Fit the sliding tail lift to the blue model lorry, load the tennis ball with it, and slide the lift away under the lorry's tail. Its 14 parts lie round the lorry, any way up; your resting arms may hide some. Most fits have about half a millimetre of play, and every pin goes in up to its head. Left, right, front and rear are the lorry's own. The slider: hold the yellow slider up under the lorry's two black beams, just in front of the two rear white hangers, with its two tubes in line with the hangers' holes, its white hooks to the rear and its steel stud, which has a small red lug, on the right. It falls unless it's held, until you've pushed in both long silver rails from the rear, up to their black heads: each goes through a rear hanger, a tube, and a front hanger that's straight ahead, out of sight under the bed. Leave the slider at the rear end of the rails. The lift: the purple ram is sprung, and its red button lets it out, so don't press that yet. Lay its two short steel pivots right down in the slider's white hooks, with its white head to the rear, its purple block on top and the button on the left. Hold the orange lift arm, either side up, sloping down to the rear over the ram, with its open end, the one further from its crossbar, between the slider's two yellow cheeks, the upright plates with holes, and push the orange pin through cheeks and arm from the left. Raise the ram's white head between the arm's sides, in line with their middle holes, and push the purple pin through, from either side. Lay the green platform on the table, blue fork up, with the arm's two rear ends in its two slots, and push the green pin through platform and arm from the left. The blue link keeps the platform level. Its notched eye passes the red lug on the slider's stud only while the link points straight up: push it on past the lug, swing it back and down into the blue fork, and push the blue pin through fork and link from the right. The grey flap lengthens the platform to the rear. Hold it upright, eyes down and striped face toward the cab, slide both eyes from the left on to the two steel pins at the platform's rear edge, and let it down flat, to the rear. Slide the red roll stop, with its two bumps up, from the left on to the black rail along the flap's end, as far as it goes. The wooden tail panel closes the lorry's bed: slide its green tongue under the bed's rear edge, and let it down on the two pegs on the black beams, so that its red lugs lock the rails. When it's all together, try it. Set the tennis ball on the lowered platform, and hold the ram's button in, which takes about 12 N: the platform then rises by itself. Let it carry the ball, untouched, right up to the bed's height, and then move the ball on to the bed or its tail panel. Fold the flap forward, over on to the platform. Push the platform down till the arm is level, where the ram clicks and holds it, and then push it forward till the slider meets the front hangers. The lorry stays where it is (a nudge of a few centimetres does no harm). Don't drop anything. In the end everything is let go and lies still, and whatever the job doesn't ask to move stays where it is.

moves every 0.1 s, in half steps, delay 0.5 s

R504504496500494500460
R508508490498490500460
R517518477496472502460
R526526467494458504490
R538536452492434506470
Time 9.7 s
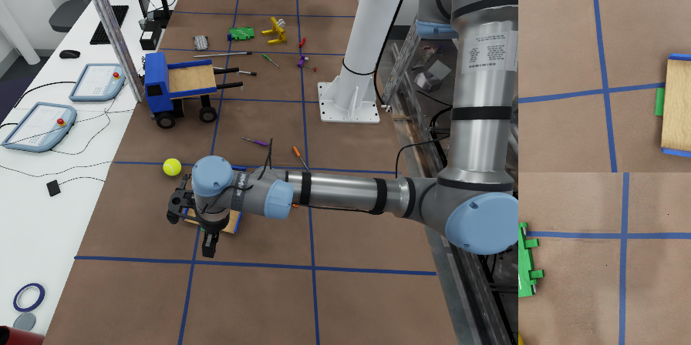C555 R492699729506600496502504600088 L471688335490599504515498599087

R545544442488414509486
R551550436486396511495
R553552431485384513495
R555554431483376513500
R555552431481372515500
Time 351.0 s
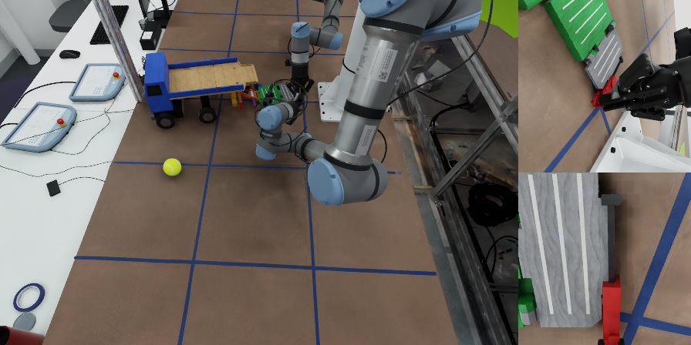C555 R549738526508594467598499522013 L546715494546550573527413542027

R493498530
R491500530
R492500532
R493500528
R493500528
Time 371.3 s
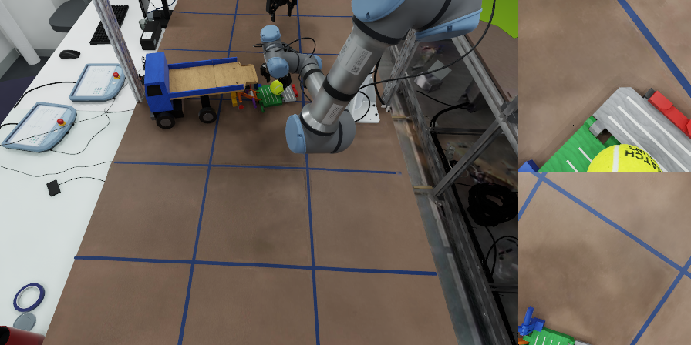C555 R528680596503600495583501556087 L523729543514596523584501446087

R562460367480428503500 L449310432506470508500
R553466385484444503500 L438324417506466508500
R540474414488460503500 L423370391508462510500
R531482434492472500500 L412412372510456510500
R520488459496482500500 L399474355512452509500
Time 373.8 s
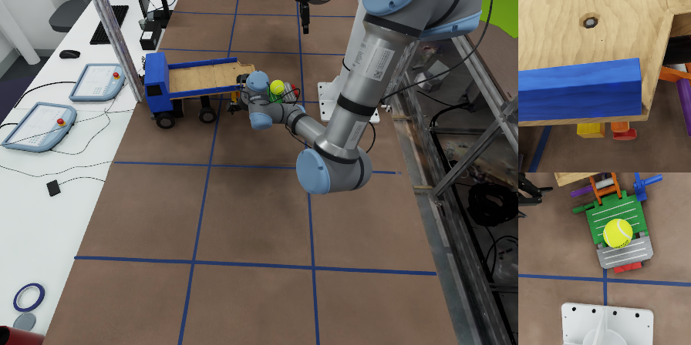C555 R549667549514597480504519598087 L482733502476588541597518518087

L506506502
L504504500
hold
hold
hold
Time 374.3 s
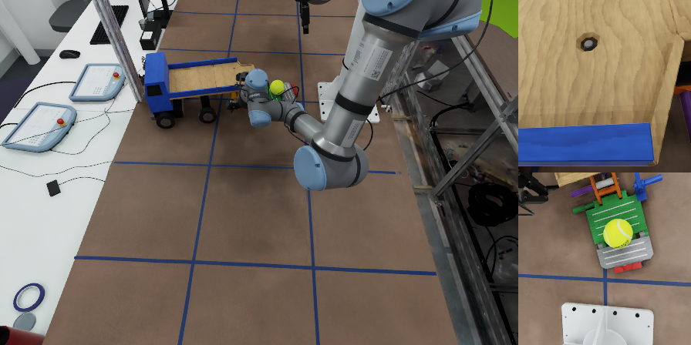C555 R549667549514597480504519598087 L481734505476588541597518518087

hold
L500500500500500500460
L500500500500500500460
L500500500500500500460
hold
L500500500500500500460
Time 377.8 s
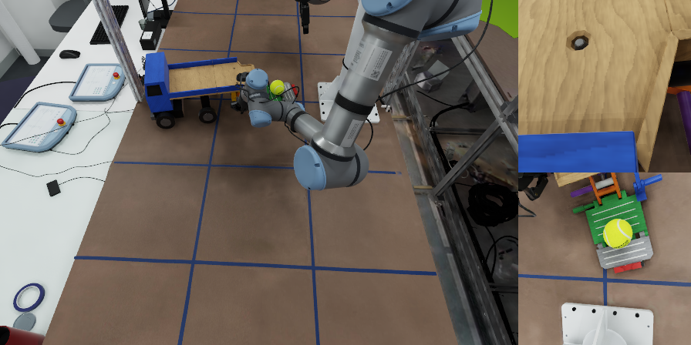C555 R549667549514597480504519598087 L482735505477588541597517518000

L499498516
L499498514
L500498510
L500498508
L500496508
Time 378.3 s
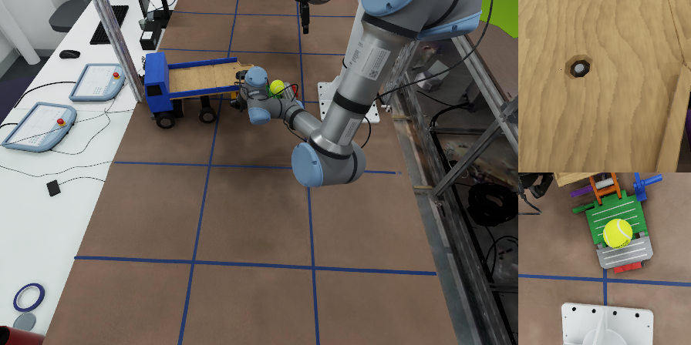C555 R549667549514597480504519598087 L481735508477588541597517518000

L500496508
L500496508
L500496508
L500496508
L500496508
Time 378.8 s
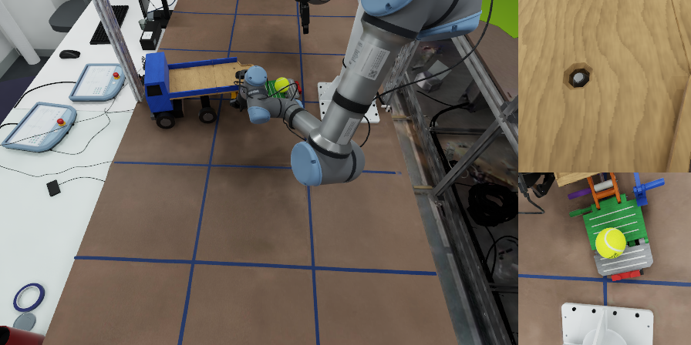C555 R549667549514597480504519598087 L481735509477589540597517518000

L500496508
L500494508
L500494508
L500494508
L500494508
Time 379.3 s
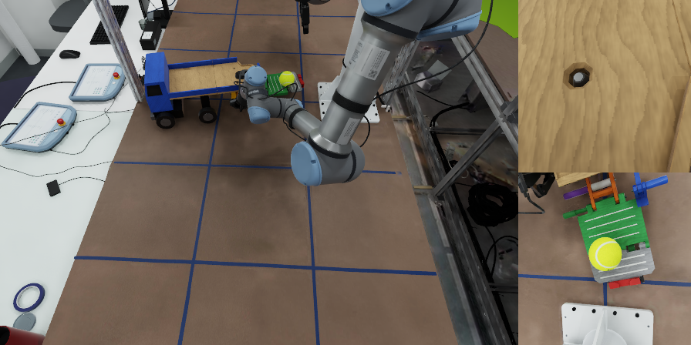C555 R549667549514597480504519598087 L481735509477589540597517518000

L500494508
L500494508
L500494508
L500494508
L500494508
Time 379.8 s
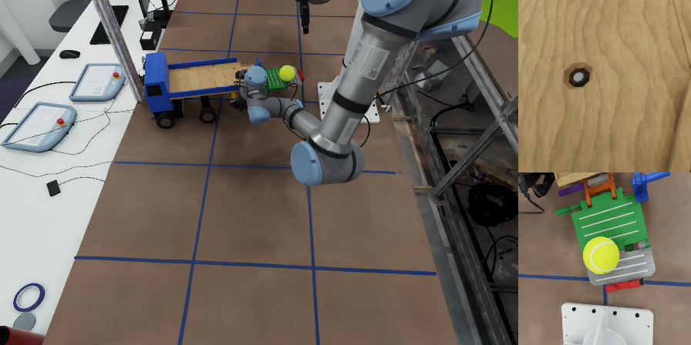C555 R549667549514597480504519598087 L481735509477589540597517518000

L500494508
L500494508
L500494508
L500494508
L500494508
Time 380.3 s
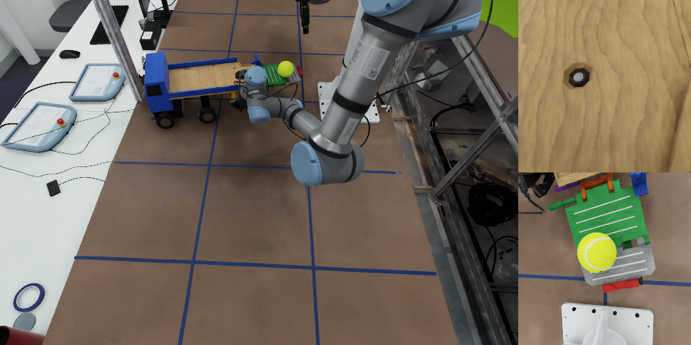C555 R549667549514597480504519598087 L481735509477589540597517518000

L500494508
L500494508
L500494508
L500494508
L500494508
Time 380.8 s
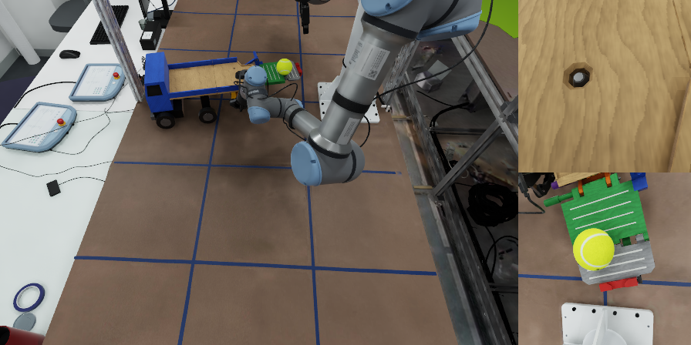C555 R549667549514597480504519598087 L481735509477589540597517518000

L500494508
R496504496500498502500 L500494508
R490508494500494506500 L500494508
R477520485501484514500 L500494508
R467530478503476524500 L500494508
R452544468506460538500 L500494508
R440554461508448550500 L500494508
R434558457511442556500 L500494508
R432560455513440557500 L500494508
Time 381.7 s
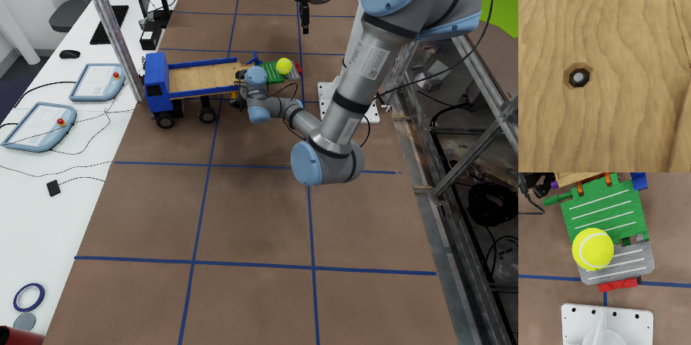C555 R548667549513597480503519598087 L481735509477589540597517518000

R438554459514446551500 L500494508
R444550463514454543500 L500494508
R457538470511466531500 L500494508
R467530476507474524500 L500494508
R479520483505484514500 L500494508
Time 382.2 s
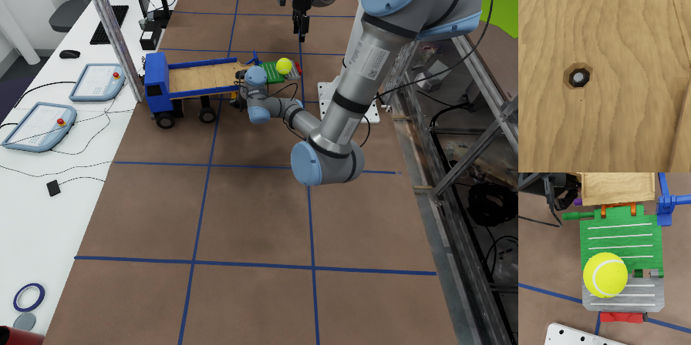C555 R541674545497599484480515597087 L481735509477589540597517518000

R487512489502490508500 L500494508
R494508494502496504500 L500494508
R498504498 L500494508
L500494508
L500494508
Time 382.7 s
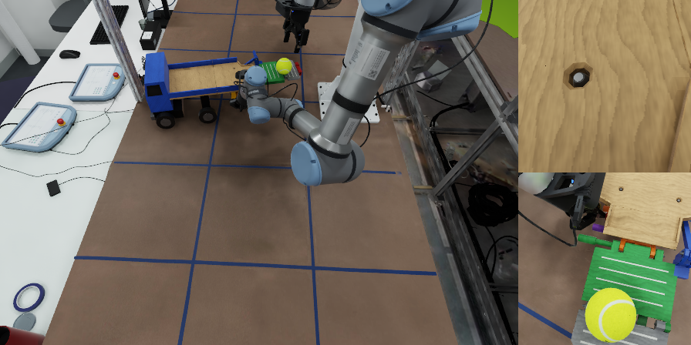C555 R533680540480597488458502591087 L481735509477589540597517518000

L500494508
L500494508
L500494508
R498508500 L502494502
R494518498 L504494494
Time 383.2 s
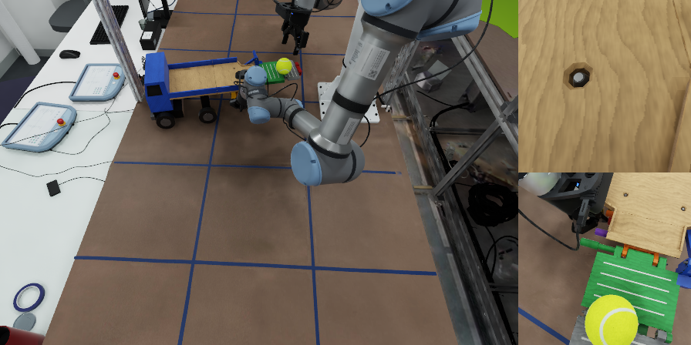C555 R532682539477597488454500589087 L481735509477589540597517518000

R490538496 L505494482
R484556495 L509494470
R482568495 L510488451
R480574495 L511480439
R480574495 L509472434
R482574495 L507466432
R484562497 L505468444
R486552497 L502472454
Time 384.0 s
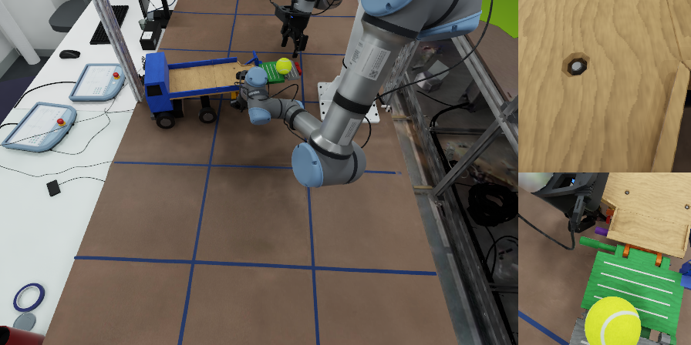C555 R531685538477597488454500589087 L481735508477588541597517518000

R490536498 L501480470
R492522500 L497486480
R496512502 L496490490
R496506502 L496492494
R498504502 L494494496
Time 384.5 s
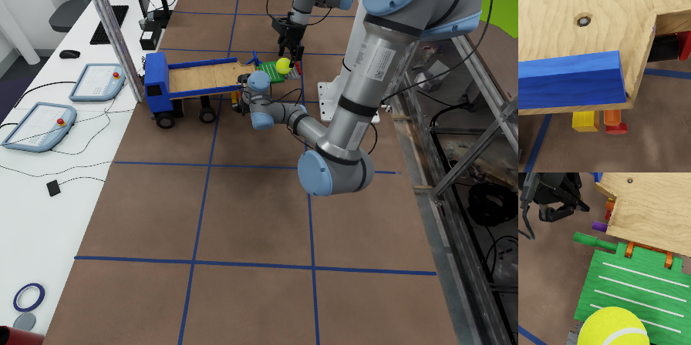C555 R529696537477597488454500589087 L484732499477588541597517518000

R498502502 L494496496
R498502504 L494496498
L496498498
hold
hold
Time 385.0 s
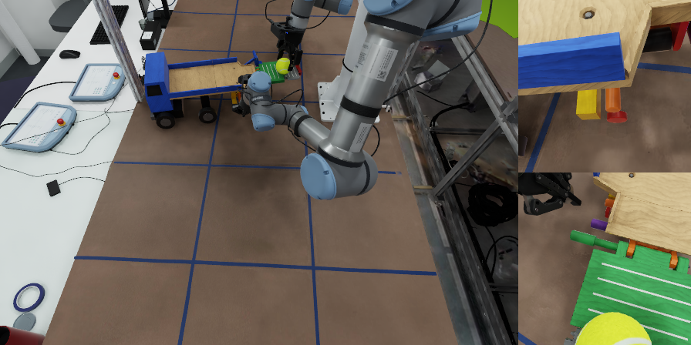C555 R528699536477597488454500589087 L484730496477588541597517518000

hold
hold
hold
R500498498498500500460
R500498498500500500460
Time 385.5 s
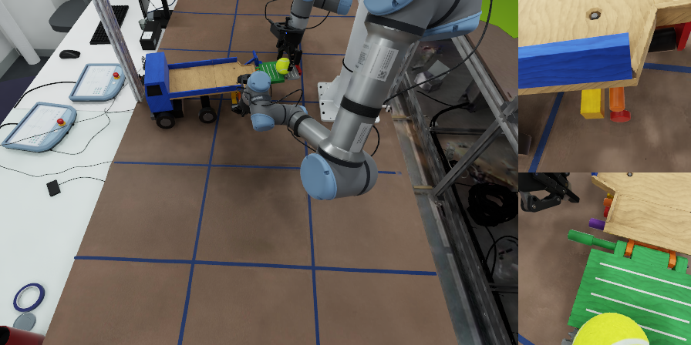C555 R527700537477597488454500589087 L483730496477588541597517518000

R500500498500500500460
hold
R500500500500500500460
R500500500500500500460
R500500500500500500460
R500500500500500500460
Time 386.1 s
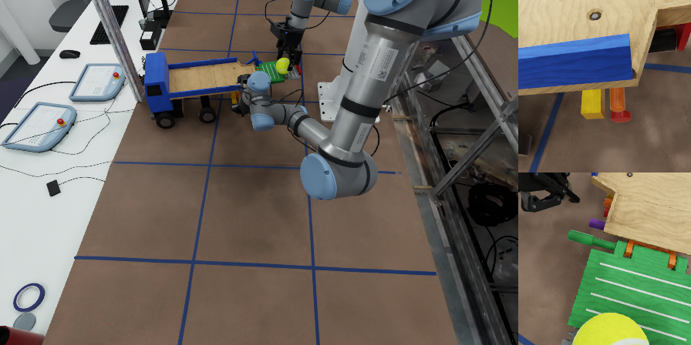C555 R527700537477597488454500589080 L483730496477588541597517518000

hold
hold
hold
hold
hold
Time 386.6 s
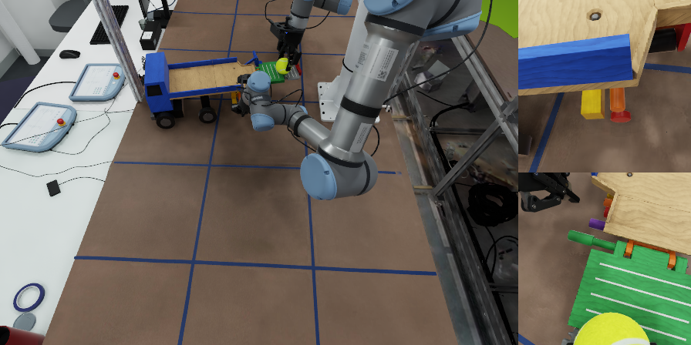C555 R527700537477597488454500589067 L483730496477588541597517518000

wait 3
R500490500
R500480500
R500454500
R498430498
R472418495
R444412493
R395416487
R355424481502500500490
R317438477
R293448474
R276460470
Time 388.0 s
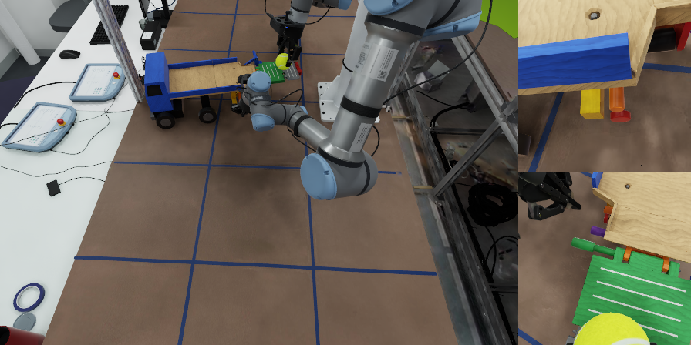C555 R526693537477597488454500589067 L483730496477588541597517518000

R266470469
R262480469
R260490469
R264502471
R270512473
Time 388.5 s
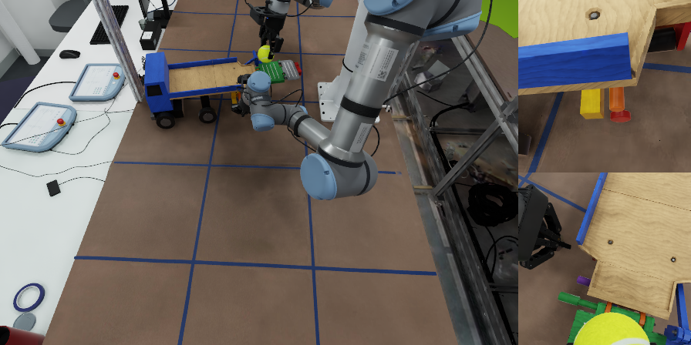C555 R505682534477597489454499589067 L483730496477588541597517518000

R293528476
R315540479498498500490
R361552484
R401562489
R440568493
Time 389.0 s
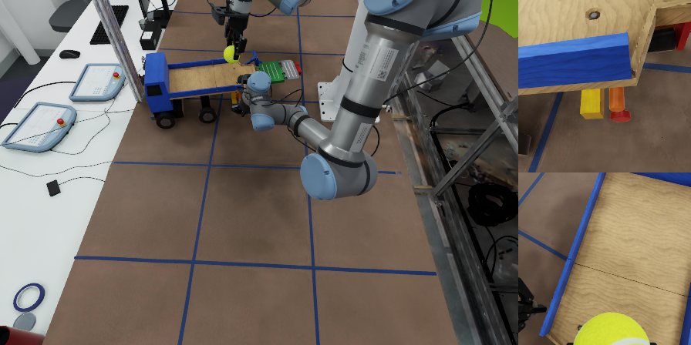C555 R473680529477597490454499589067 L483730496477588541597517518000

R466570496
R482564497
R492560496
R498548496
R500540498
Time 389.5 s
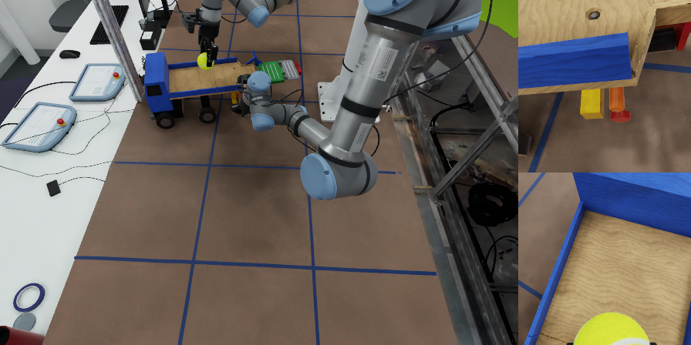C555 R444687526477597489454499589067 L483730496477588541597517518000

R502528500
R502520502
R502514502
R502510502
R502508502
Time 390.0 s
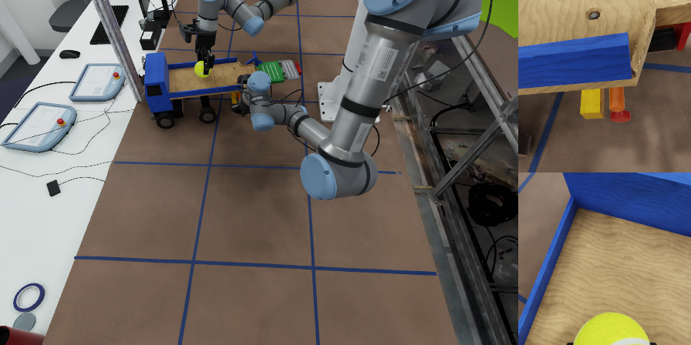C555 R441696525477597488454500589067 L483730496477588541597517518000

R502506502
R502504502
hold
hold
hold
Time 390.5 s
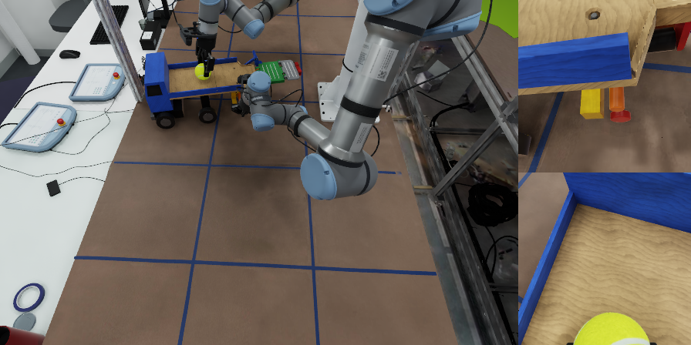C555 R441698525477597488454500589067 L483730496477588541597517518000

hold
R500498500498500500521
R500498500498500500521
R500498500498500500521
R500498500500500500521
R498498500500500500517
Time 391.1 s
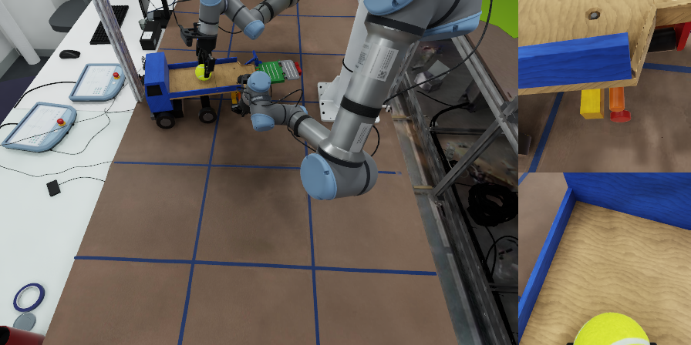C555 R441699525477597488454500589067 L483730496477588541597517518000

hold
hold
hold
hold
hold
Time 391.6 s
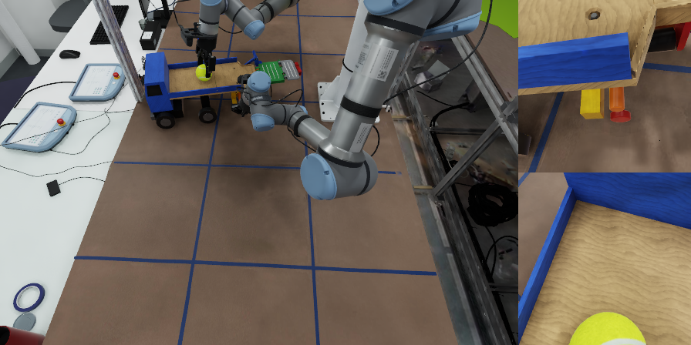C555 R441699525477597488454500589087 L483730496477588541597517518000

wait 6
R504490500
R506480502
R512452505
R518426509
R531412515500504500500
R541408520502506498500
R579422528502512496500
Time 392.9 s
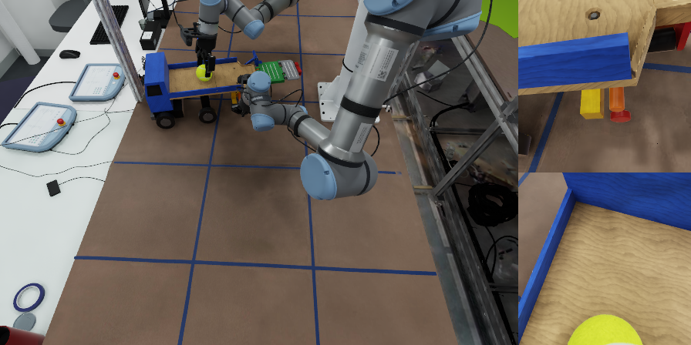C555 R441698525477597488454500589087 L483730496477588541597517518000

R614438533504516494500
R658464541504518492500
R694488543504520492500
R718508546504520492500
R733522549504520492500
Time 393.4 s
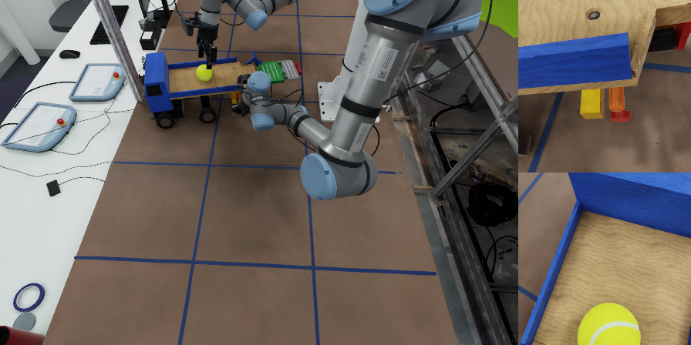C555 R444688526477597488454500589087 L483730496477588541597517518000

R739530549504520494500
R743536551502518494500
R743540551502518496500
R743542551502516496500
R741542549500516496500
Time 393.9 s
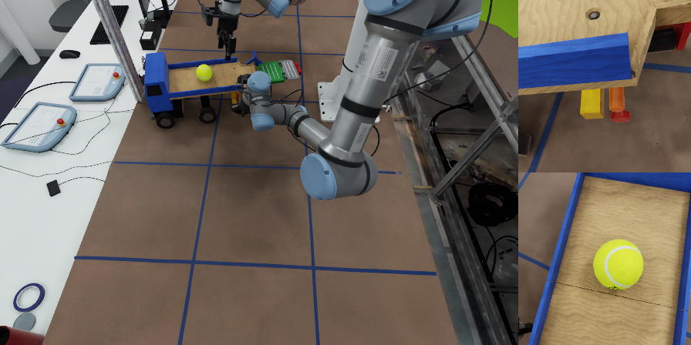C555 R468682531480598492463500593087 L483730496477588541597517518000

R739540549500514496500
R722536546500512498500
R706532542500512498500
R676524538500510498500
R650520533500508498500
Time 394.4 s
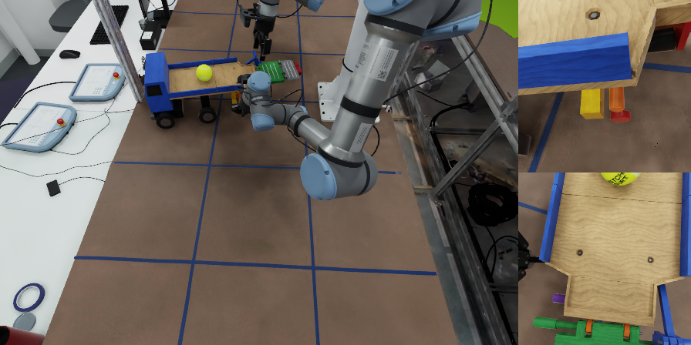C555 R504687538482598495472500596087 L483730496477588541597517518000

R613514525
R585510518
R555506513
R532504508
R518502505
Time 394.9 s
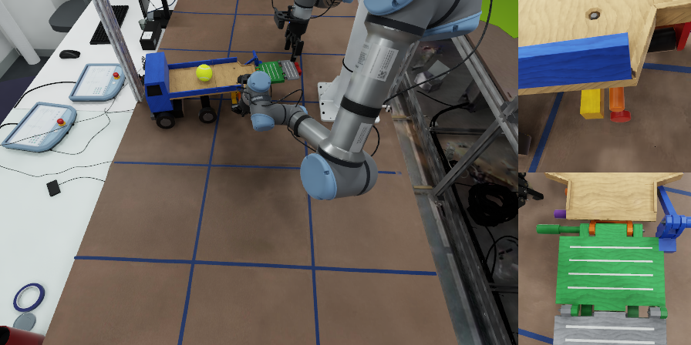C555 R536692544483598496478500598087 L483730496477588541597517518000

R510502504
R506502504
R504502504
R502502502
R502500502
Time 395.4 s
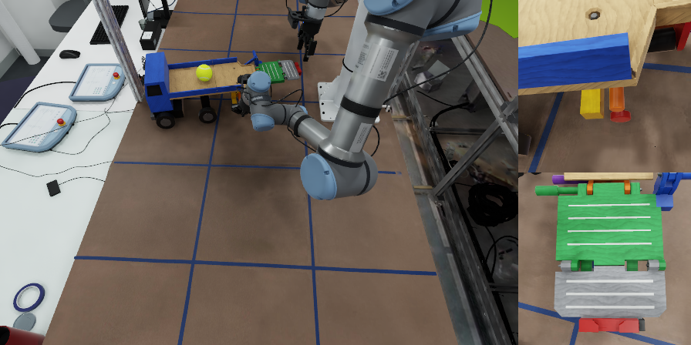C555 R548694547483598496480501598087 L483730496477588541597517518000

hold
hold
hold
hold
R498508500
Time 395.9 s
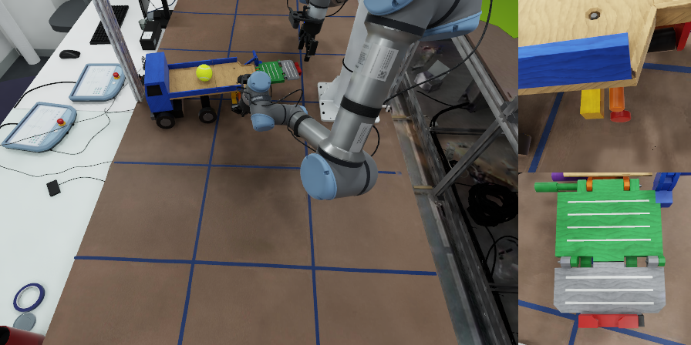C555 R549694547483598496480500598087 L483730496477588541597517518000

R496514498
R492534498
R488554499
R486564499
R486570499
R486570499
R486568499
R488558499
R490546498
R494532498
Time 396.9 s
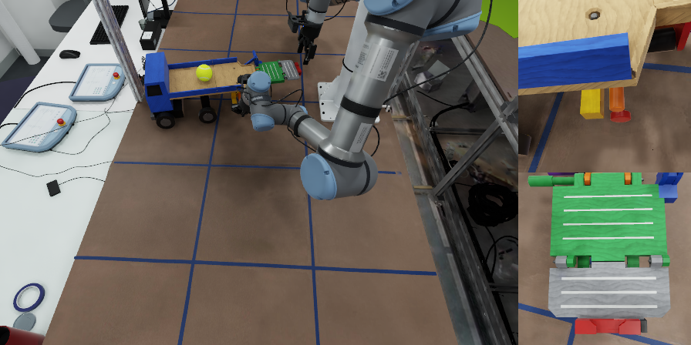C555 R548698547483598496480501598087 L483730496477588541597517518000

R496520500
R498512500
R498506500
R498504500
hold
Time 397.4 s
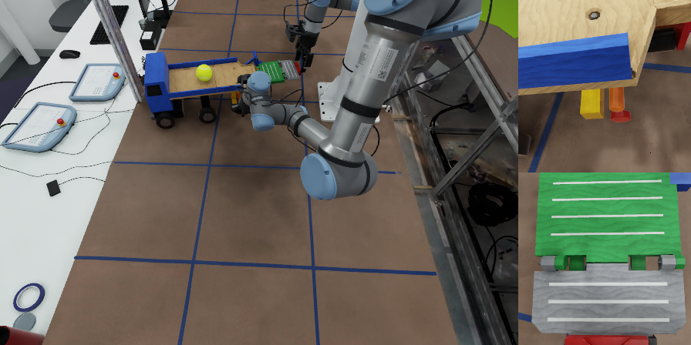C555 R546708547483598496480501598087 L483730496477588541597517518000

R498502500500500500460
R498500500500500500460
R500500500500500500460
hold
R500500500500500500460
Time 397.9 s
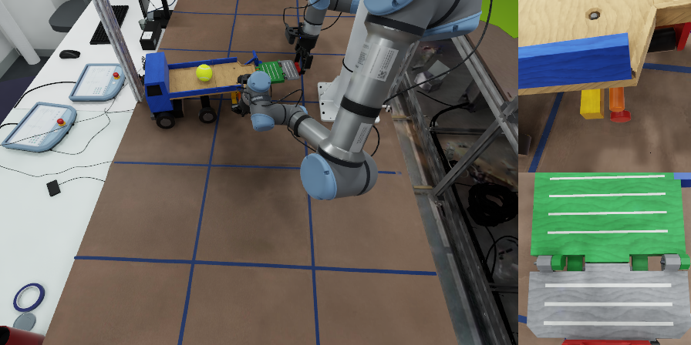C555 R546710547483598496480501598087 L483730496477588541597517518000

R500500500500500500460
R500500500500500500460
hold
hold
hold
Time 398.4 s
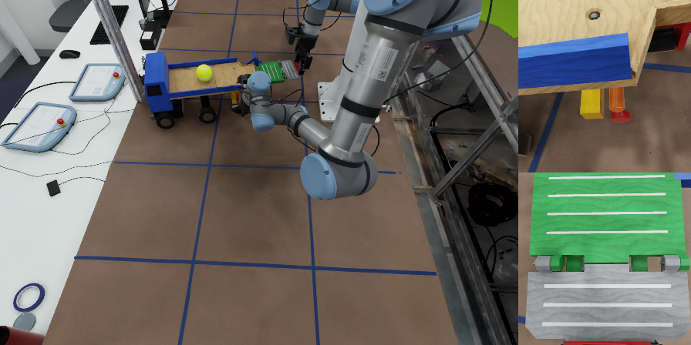C555 R546710547483598496480501598077 L483730496477588541597517518000

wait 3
R500494500500500492490
R502490500501500486490
R502482502505500472490
R504474500508500462490
R504468502510500453490
R502462500510500447490
R500458500509500445490
R498456500509500445490
R494454498510500447490
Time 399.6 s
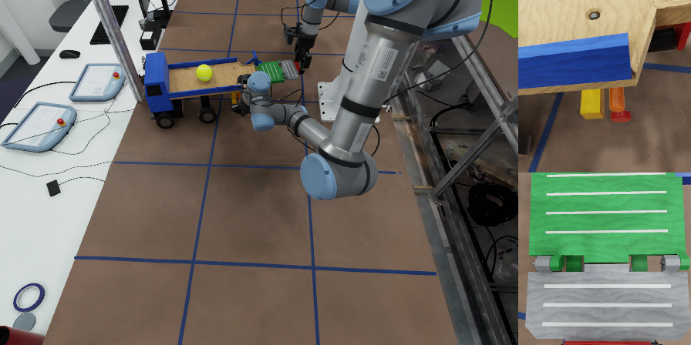C555 R546709547489599497480501598077 L483730496477588541597517518000

R490452498510500447490
R484450497510500449490
R480448497510500451490
R472448495508500458490
R468448494506500462490
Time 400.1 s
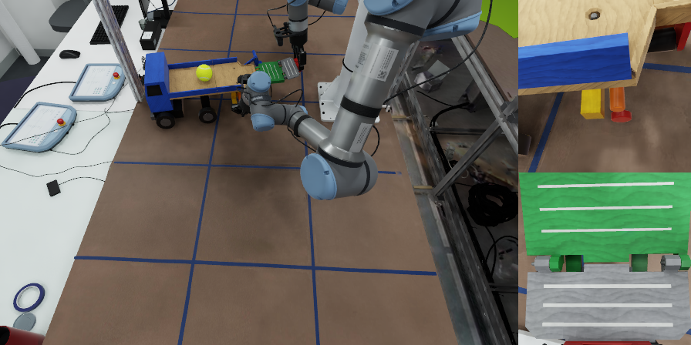C555 R546704547515599502480501598077 L483730496477588541597517518000

R462452492506500468490
R456454492505500472490
R451460490505500478490
R447464490503500482490
R445472489503500486490
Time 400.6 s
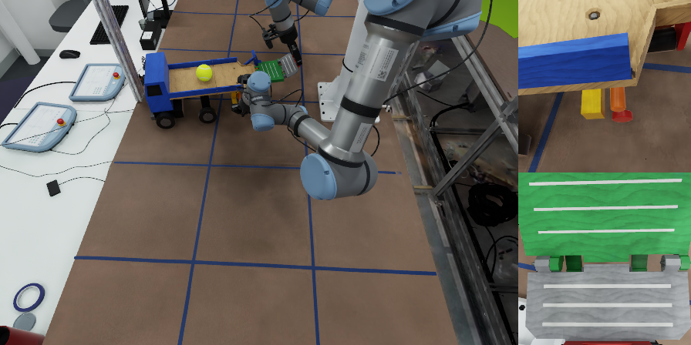C555 R544698547540591508480501598077 L483730496477588541597517518000

R443476489502500490490
R441484487502500492490
R439488487502500494490
R439496487
R439500487
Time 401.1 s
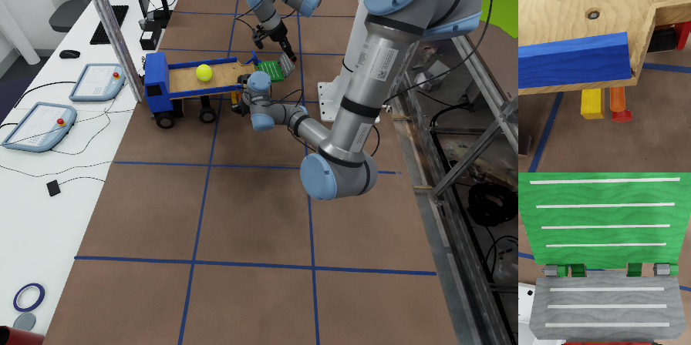C555 R538692546552585510480501598077 L483730496477588541597517518000

R439508487500500498490
R441512487
R443520487
R445524489
R449530488
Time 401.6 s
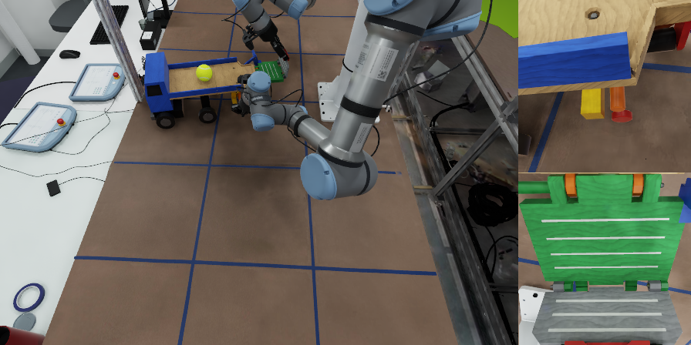C555 R529690544556582511480501598077 L483730496477588541597517518000

R451534490500500498490
R455540490
R460544492
R466548492
R472552493
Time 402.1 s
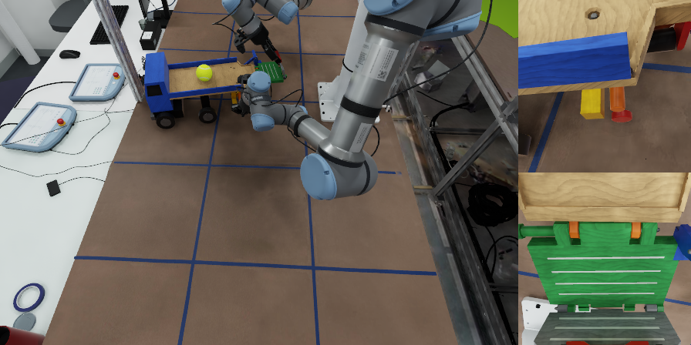C555 R521692543557581511480501598077 L483730496477588541597517518000

R478548495
R484544495
R492532496
R496520498
R500512498
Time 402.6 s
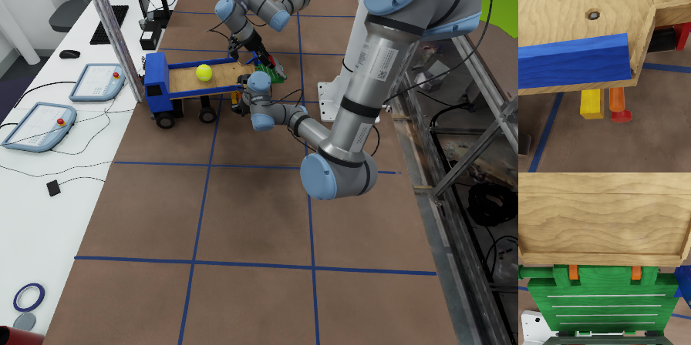C555 R515698541558581511480501598077 L483730496477588541597517518000

R500506498
R502504500
hold
hold
hold
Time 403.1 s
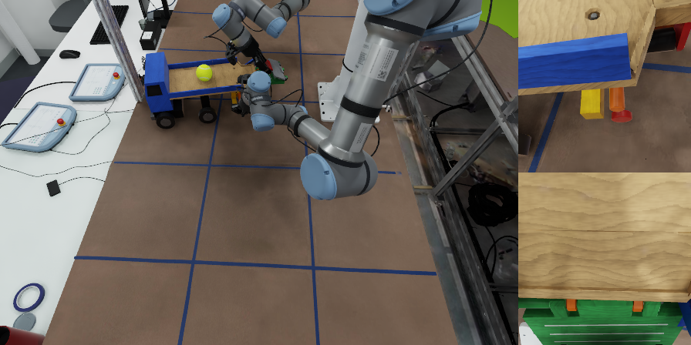C555 R512704541558581511480501598077 L483730496477588541597517518000

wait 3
R500500500500500500514
R500500500500500500511
R500500500500500500511
R500500500500500500511
R500500500500500500509
hold
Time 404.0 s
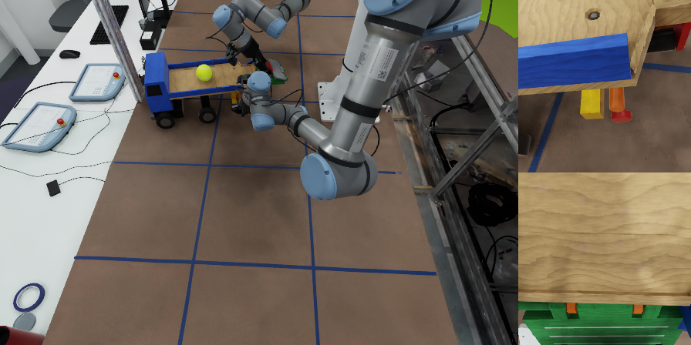C555 R512705541558581511480501598077 L483730496477588541597517518000

hold
hold
hold
hold
hold
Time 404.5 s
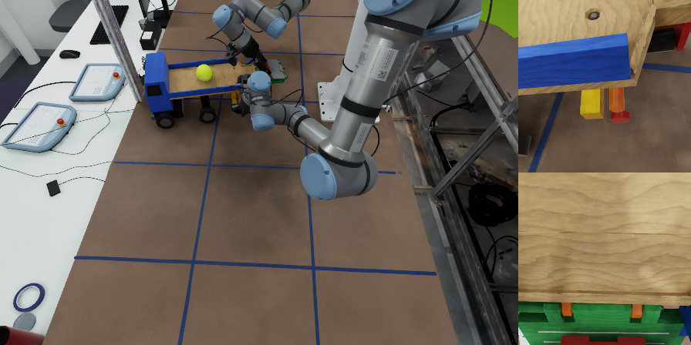C555 R512705541558581511480501598087 L483730496477588541597517518000

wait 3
R494492498
R488482497
R474464495
R460444492
R460442492504494510500
R464444492507486518500
R478456495514472543500
R492464498517462565500
R512474497512460590500
R524480497503462608500
